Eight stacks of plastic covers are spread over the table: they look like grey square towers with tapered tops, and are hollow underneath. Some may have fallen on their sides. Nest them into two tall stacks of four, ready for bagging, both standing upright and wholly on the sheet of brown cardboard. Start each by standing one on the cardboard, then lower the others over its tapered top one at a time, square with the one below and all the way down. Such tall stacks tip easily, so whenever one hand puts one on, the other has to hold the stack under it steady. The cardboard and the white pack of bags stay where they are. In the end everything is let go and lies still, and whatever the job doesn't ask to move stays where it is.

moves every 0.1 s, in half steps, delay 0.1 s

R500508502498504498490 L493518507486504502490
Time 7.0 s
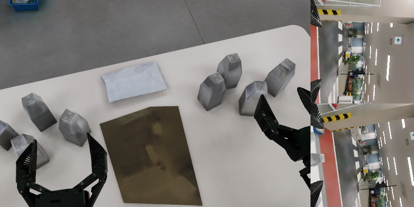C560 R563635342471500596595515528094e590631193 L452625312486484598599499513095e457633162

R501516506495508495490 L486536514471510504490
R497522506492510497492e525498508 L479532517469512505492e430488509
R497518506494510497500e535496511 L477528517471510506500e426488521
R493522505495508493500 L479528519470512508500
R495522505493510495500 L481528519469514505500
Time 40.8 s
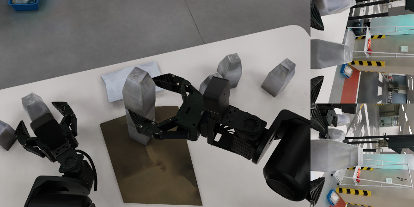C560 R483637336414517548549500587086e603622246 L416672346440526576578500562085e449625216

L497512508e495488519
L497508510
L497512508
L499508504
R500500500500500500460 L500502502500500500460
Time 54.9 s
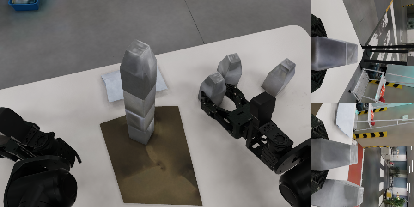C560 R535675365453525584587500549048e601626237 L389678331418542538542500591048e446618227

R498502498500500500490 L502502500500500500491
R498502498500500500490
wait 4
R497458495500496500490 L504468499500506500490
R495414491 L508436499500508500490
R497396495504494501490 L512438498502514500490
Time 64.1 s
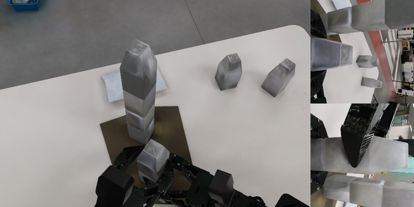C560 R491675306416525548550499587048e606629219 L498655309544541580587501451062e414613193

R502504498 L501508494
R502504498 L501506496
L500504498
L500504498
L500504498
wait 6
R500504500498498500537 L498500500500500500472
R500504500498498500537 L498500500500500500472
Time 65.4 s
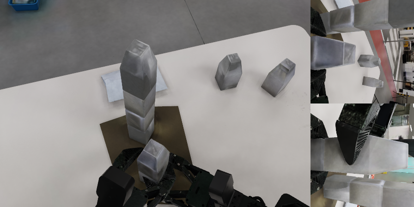C560 R492676306416526548549500587051e606629219 L499656308544543579587500451063e414613193

R498490502502500502531 L498500500500500500479
R495484503502500502515 L500500500502500500491
R496490501502500502505 L500500500500500500491
R500496502 L500500500500500500491
hold
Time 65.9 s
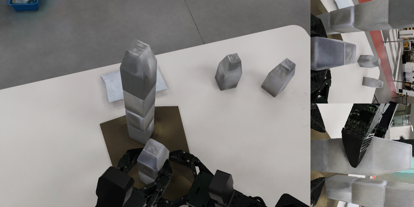C560 R492676305416526548549500587085e607629219 L498656308544542579587500451048e414613193

hold
R522488487
R545476472
R560478467
R562478467
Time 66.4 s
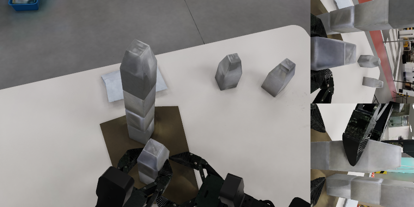C560 R497672302416525548549500587085e612626216 L498656308544542579587500451048e414613193

R563478471
R563478473
R566482492498502498500
R567484510498504498500
R562488532499506496500
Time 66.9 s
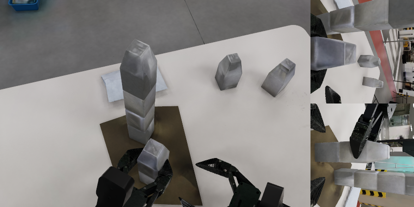C560 R512667298416526548550500587085e625617212 L498656308544542579587500451048e414613193

R557492539499506496500
R556492545499506496500
R556496545498506498500
R555496547499506496500e509490505
R557496547499506496500
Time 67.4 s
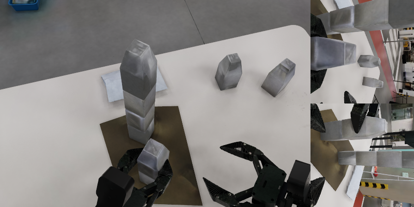C560 R526664308420529552554501584085e631612214 L498656308544542579587500451048e414613193

R557492549498506498500
R557496547499506496500
R555496547499508496500
R555494549498508498500
R555492549498506498500
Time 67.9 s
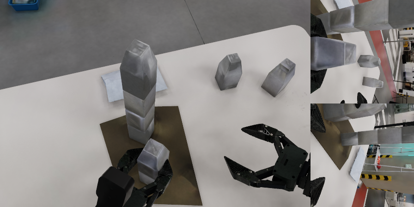C560 R540663320423532556559501581085e634609216 L498656308544542579587500451048e414613193

R557492549501506496500
R557492549501506496500
R555494549499506496500
R557492551499506496500
R557490549498506498500
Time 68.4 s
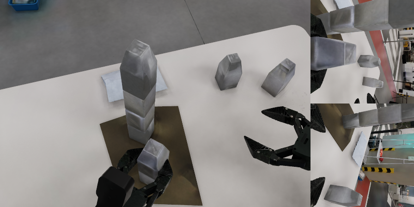C560 R554661331427534559563501578085e635606220 L498656308544542579587500451048e414613193

R557492549498508498500
R555492549499508496500
R555492549499506496500
R557490551499506496500
R557490551498508498500
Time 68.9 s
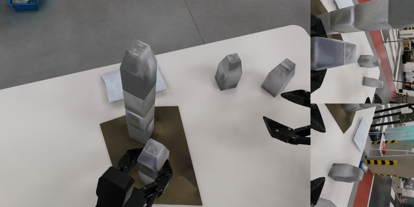C560 R567660343431538562567501574085e636604225 L498656308544542579587500451048e414613193

R555488551500508498500e493504521
R555490549500506498500e490504523
R555490549498506498500
R536494532
R530494529500504498500
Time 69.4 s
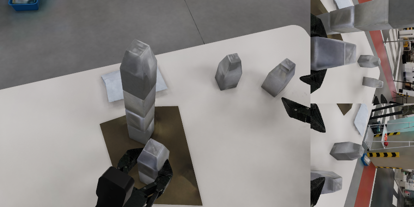C560 R580658354435540565571500570085e635604231 L498656308544542579587500451048e414613193

R532498527498504498500
R534496530
R520496517
R518498515500504498500
R518498515
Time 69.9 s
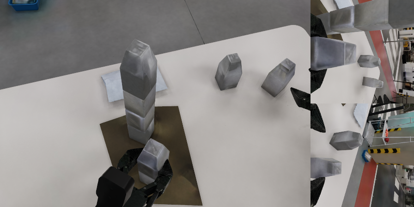C560 R587657360437541566573500569085e634603235 L498656308544542579587500451048e414613193

R518498515
R514498512
R512500512500502498500
R512498512
R513500510
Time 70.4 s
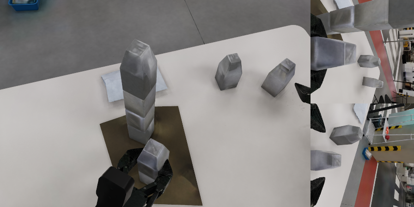C560 R590656363439541567574500568085e633603236 L498656308544542579587500451048e414613193

R513500510498502500500
R507500507
hold
hold
hold
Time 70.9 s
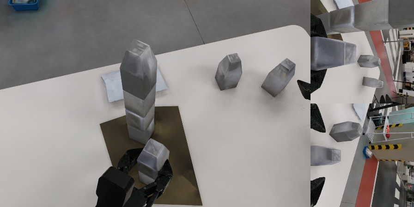C560 R592656365439542568574500567085e632604238 L498656308544542579587500451048e414613193

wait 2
R492522511
R484544522
R476554525
R475552529
R478546527
R478538523
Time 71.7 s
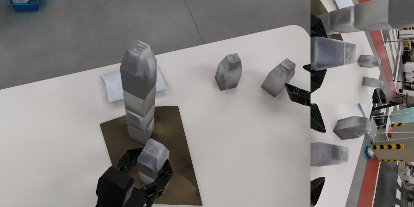C560 R589667370440542567574500567085e624609245 L498656308544542579587500451048e414613193

R483530518
R490518511
R493514509
R493514509
R489516508
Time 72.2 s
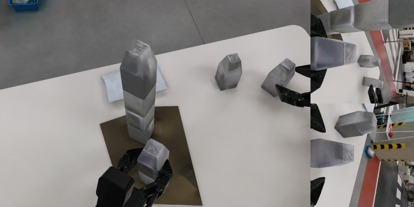C560 R586674373440542568575500567085e617611250 L498656308544542579587500451048e414613193

R491514507
R493512507
R493512507
R493512507
R493508503
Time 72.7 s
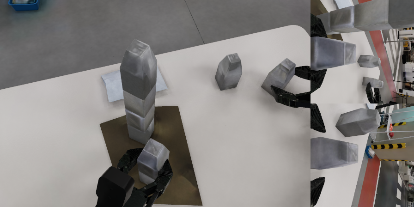C560 R584677375440542568575500567085e612611254 L498656308544542579587500451048e414613193

R495502503500502500460
R498500502500502500460
R498500500500500500460
R502502500500500500473
R502502500500500500488
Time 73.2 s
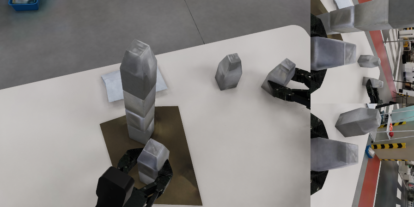C560 R583678375440542568575500566049e611612255 L498656308544542579587500451048e414613193

R500502500500500498490
R500500500500500498490
R500500500500500500490
hold
hold
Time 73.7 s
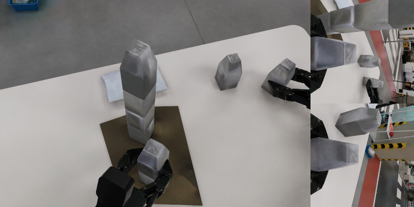C560 R584678375440542568575500566049e612611254 L498656308544542579587500451048e414613193

R493458495
R485416490500496500490
R475390480504490499490
R469394475502490498490
R453412460502490498490
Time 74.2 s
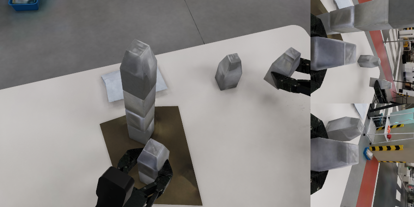C560 R580663373438542566573501568049e622609247 L498656308544542579587500451048e414613193

R444418457502490498490
R441446452500490500490
R448460460502492500490
R450476460500494500490
R448476460500494500490
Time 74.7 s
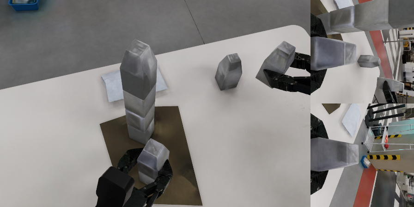C560 R567648363434542562568500573049e631604240 L498656308544542579587500451048e414613193

R448476460500494500490
R448476460502494500490
R448476460502494500490e502506484
R446478457500492500490e500508488
R445476461500494500490
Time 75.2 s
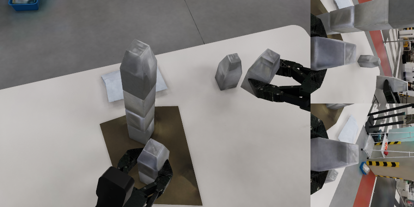C560 R554643352431543558565500576049e633604237 L498656308544542579587500451048e414613193

R445476461502494500490
R444476459502494502490
R446478459500494502490
R446476459500494502490
R444476459500494500490
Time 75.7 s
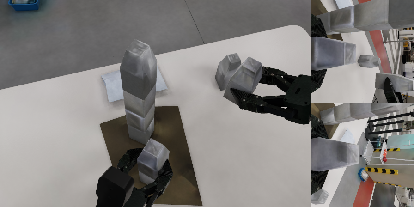C560 R540638343429543555561500579049e633605235 L498656308544542579587500451048e414613193

R444476459500492500490
R444474459502492502490
R443474461502494502490
R442476459500494502490
R444472459502494500490
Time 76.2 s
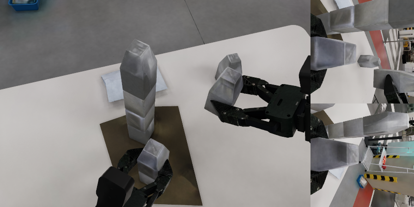C560 R527633332426543552557500582049e631606236 L498656308544542579587500451048e414613193

R444472459502494500490
R442474459502492502490
R443474461502492502490
R444476459500494502490
R442474459502494502490
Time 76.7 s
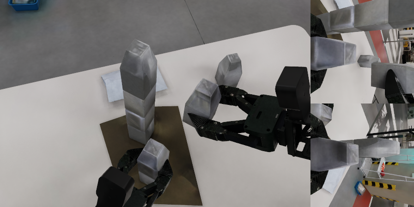C560 R514628322424543548553500585049e627609239 L498656308544542579587500451048e414613193

R442476459502494502490
R442482457
R462486474e471520506
R465490474500496502490
R465494476
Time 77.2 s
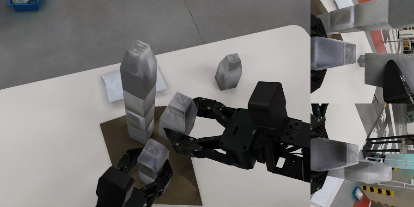C560 R502625314422543546551500586049e620614241 L498656308544542579587500451048e414613193

R462492472
R476494482
R480494487
R482496487502498500490
R480496485
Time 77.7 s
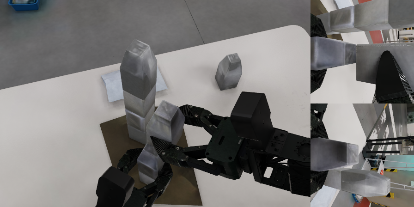C560 R496625309422543545550500587049e615617242 L498656308544542579587500451048e414613193

R483498489
R485496490
R485496490
R485496490
R487496492
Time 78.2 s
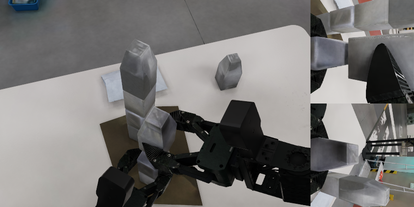C560 R493625306421543545550500587049e613619243 L498656308544542579587500451048e414613193

R493496495
R496496499
R498496500
R498496500
R500496500
R500496500
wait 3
R498510502
R495524503498500500490
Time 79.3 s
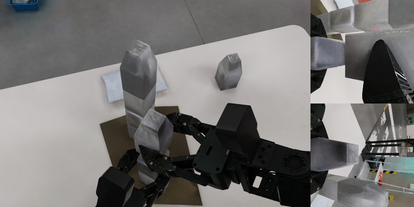C560 R491625306421542545550499587049e612619242 L498656308544542579587500451048e414613193

R496538499
R498538498
R501536496
R501532496
R501526496
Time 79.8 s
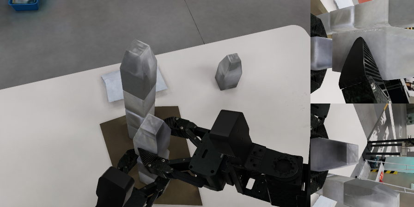C560 R491632307421542545550500587049e613619241 L498656308544542579587500451048e414613193

R501522496
R501520496
R501518496
R499516496
R499514496
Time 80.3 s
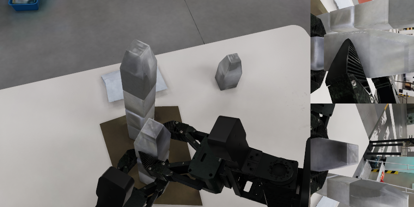C560 R491635306421542545550500587049e614619239 L498656308544542579587500451048e414613193

R499512496498498500518
R501512496498498500518
R500506498500500500515
R500506498500500500507
R500506498
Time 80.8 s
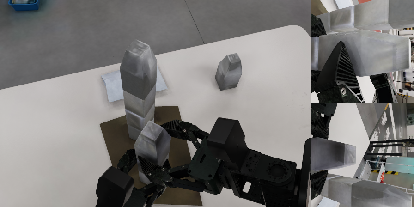C560 R491637306421542545549500587064e614619239 L498656308544542579587500451048e414613193

R500506498
R500504498
hold
hold
R524500486500500500520 L500500500500500500538
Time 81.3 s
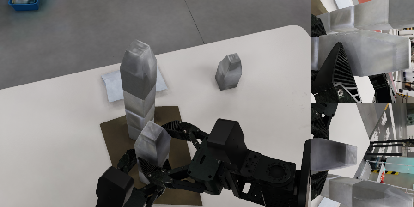C560 R491637306421542545549500587065e615619238 L498656308544542579587500451048e414613193

R549500473500500500520 L500500500500500500538
R564504476500502500516 L500500500500500500531
R568506482500504498507 L500500500500500500513
R562512507500510498500
R556514531502516500500
